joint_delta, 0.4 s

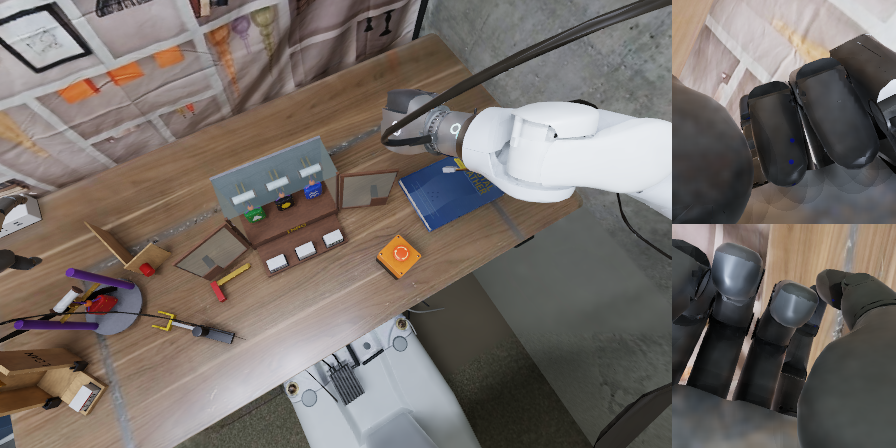R joints -6 -67 -38 -122 -55 30 61, 593 -277 305, 41 -65 -64, -84 -54 0, 0, tips -37 -156 230, -40 -161 231, -11 -127 172, 11 -127 167, 23 -134 139. L joints 7 39 8 -56 81 -46 -14, 752 424 260, 40 34 -85, 91 -21 34, 92, tips -87 113 217, -89 226 215, -32 148 128, -13 151 125, 2 166 111. Camera 351 12 776, 29 -16 -94, -47 -88 0

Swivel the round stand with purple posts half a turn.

Rt500500500i500500500 L500498507512509505514502t500500500i500499500
